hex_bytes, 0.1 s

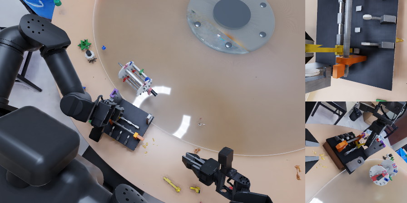R 137 772 10, -70 54 48, 71 47 52, 17. L -160 864 236, 16 93 34, -88 -2 47, 14. Camera 1010, 0 95 30, 100 0 0

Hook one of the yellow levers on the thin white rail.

800800800800800800D5881C7FE7EE800800800FFF
